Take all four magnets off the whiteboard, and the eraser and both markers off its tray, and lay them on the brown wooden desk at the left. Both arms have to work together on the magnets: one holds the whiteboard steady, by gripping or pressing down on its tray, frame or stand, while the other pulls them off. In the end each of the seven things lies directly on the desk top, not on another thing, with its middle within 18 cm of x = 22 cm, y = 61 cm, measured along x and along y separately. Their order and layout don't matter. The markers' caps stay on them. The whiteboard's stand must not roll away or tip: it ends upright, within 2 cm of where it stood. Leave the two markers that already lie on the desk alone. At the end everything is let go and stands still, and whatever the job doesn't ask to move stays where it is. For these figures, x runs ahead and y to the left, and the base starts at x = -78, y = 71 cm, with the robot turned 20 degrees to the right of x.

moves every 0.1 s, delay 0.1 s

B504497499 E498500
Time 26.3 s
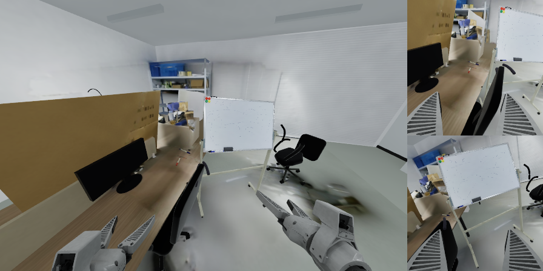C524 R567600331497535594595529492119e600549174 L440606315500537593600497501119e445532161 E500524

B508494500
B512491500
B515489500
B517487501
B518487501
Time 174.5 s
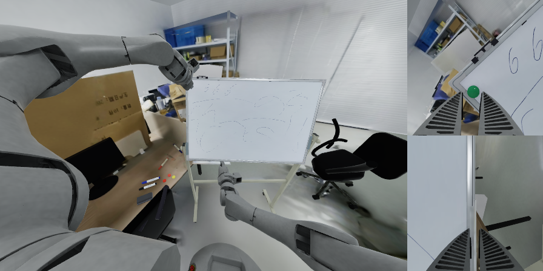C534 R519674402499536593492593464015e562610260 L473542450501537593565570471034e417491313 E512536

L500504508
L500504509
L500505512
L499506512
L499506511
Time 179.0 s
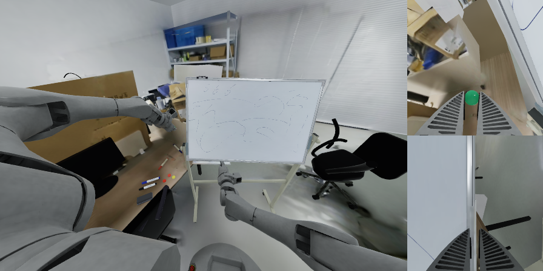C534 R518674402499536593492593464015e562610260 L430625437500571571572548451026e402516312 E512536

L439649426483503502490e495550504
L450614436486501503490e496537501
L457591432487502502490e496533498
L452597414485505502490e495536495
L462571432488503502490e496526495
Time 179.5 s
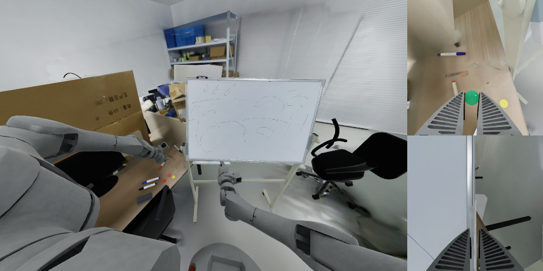C534 R518673402499536593492593464015e562610259 L406681402501586551567537436026e401532313 E512536

L475545450492503501490e497519495
L481534459494503501490e497515496
L485523470496501501490e498509497
L497506493
hold
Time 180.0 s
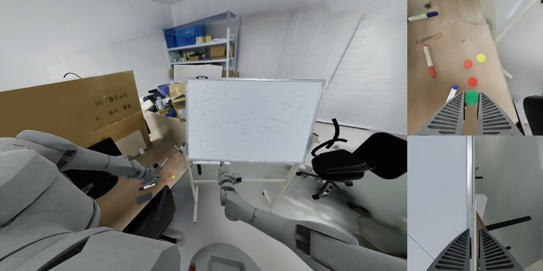C534 R518673402499536593492593464015e562610259 L399694387502590543565532431026e399540311 E512536

hold
hold
hold
hold
hold
hold
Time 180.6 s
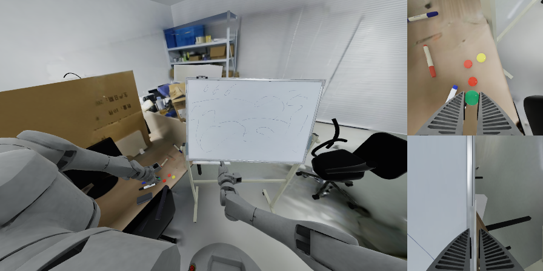C534 R518673402499536593492593464015e562610259 L399694387502590544565532431026e400540312 E512536

L504504503498498500490
L508508505497497500490
L510510506496497500490
L509511503495497500490
L510511504496498500490
L510511504496498500490
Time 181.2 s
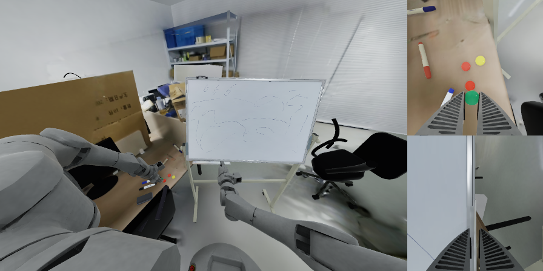C534 R518673402499536593492593464015e562610259 L402697390500592539568529433026e405542317 E512536

L506508501497498500490
L506508502497498500490
L508509503496497500490
L510510504496497500490
L509510503496498500490
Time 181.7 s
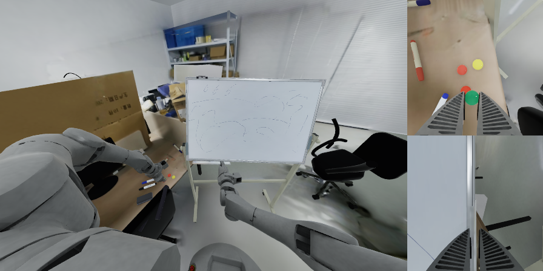C534 R518673402499536593492593464015e562610259 L406702392499594534571525434026e412546321 E512536

L508509502496498500490
L508508502497498500490
L507507501497498500490
L506507501497498500490
L504504500
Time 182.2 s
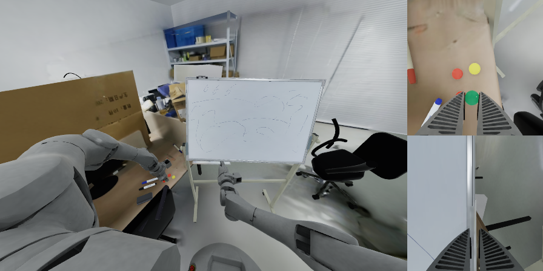C534 R518673402499536593492593464015e562610259 L409705394498595530573522435026e419550325 E512536

L503505499
L502506499
L503506499498499499490
L504505500
L503505501
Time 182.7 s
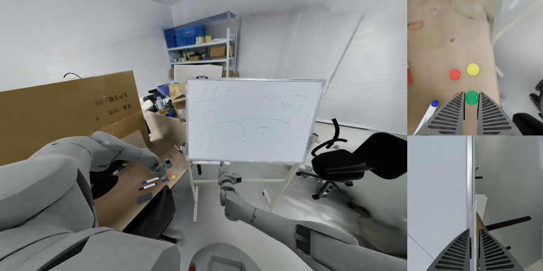C534 R518673402499536593492593464015e562610259 L410708395497596528574521436026e422553326 E512536

L503506500
L504505500
L505505500499499500490
L505505501
L503505500
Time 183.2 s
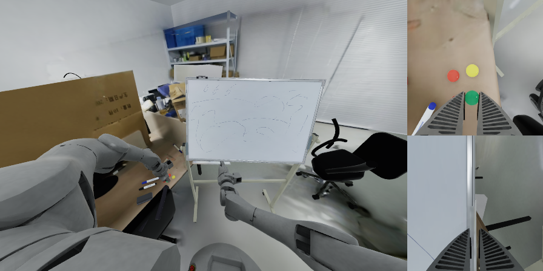C534 R518673402499536593492593464015e562610259 L411710395497596528574521436026e425556326 E512536

L502505499
L503505499499499499490
L504505500
L503504500
L504502500
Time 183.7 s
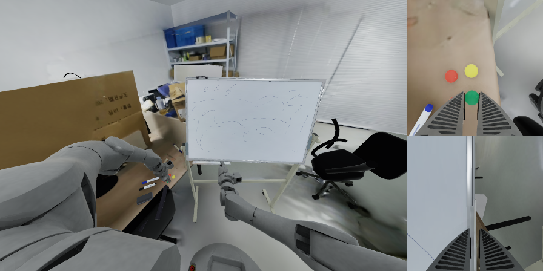C534 R518673402499536593492593464015e562610259 L411713395497596526574520436026e428559326 E512536

L504500500
L503500500
L503500500
L503500500
L502500500
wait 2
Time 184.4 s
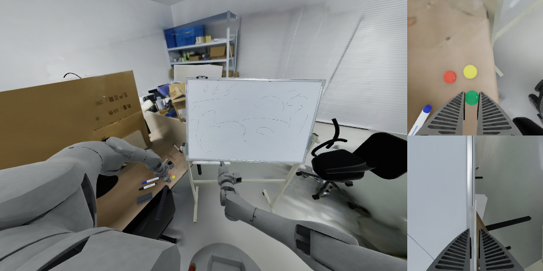C534 R518673402499536593492593464015e562610259 L411713395497596526575520436026e428560326 E512536

hold
hold
L500500500500499500514
L500500500500499500510
L499500500500500500506
hold
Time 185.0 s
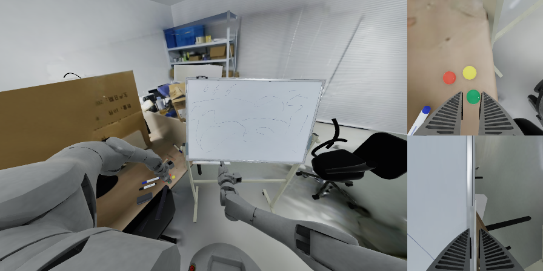C534 R518673402499536593492593464015e562610259 L412713396498596526575519437034e428559326 E512536

hold
hold
L499488499
L499476497
L499460499
L499451501
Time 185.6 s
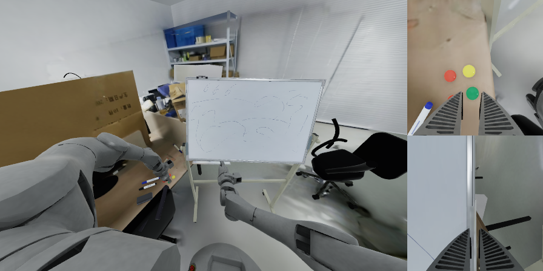C534 R518673402499536593492593464015e562610259 L412707394498597526575519437034e423553326 E512536

L499443504
L499440505
L499461506
L499483505
L498497500
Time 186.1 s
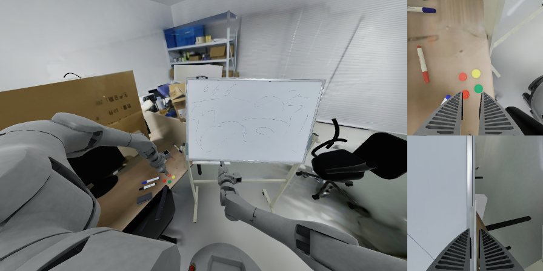C534 R518673402499536593492593464015e562610259 L412686394498596526575519437034e412534323 E512536

L498499499
L498500499
L498500499
hold
hold
R500500500500500500530
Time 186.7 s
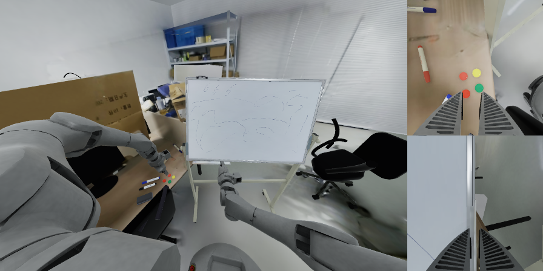C534 R518673402499536593492593464015e562610259 L412686394498596526575519437034e412534322 E512536

R500500500500500500530
R499500500500500500518
hold
hold
hold
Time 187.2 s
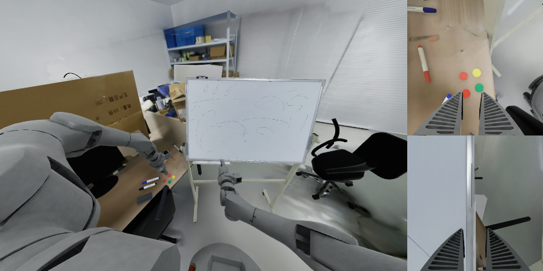C534 R519674402499536593493593464042e563610259 L412686394498596526575519437034e412534322 E512536

hold
R499491488
R500483475
R502476461
R503472453
R504484470
R504497489
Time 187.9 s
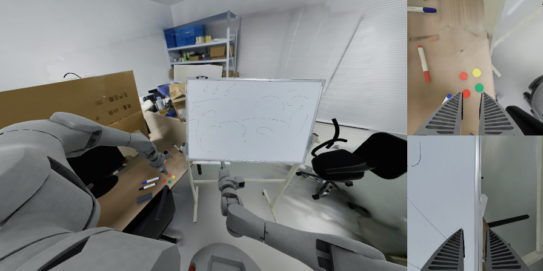C534 R518663387499536593492593464042e572611252 L412686394498596526575519437034e412534322 E512536

R502501498
hold
hold
hold
hold
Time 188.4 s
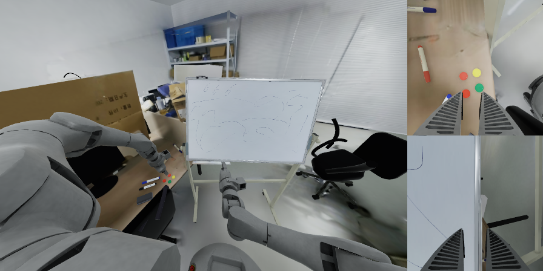C534 R519663386499536593492593464042e574611251 L412686394498596526575519437034e412534322 E512536

hold
hold
hold
hold
hold
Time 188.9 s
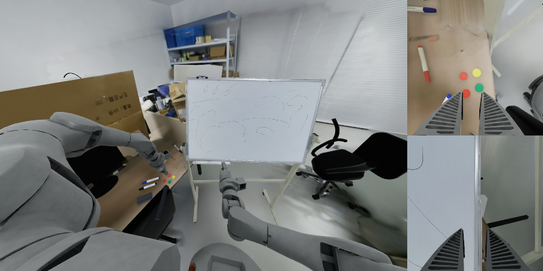C534 R519663386499536593492593464042e574611251 L412686394498596526575519437034e412534322 E512536

hold
hold
hold
hold
hold
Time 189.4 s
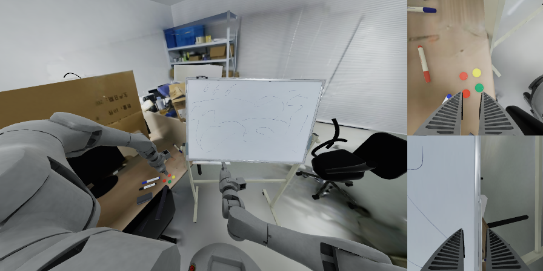C534 R519663386499536593492593464042e574611251 L412686394498596526575519437034e412534322 E512536

done
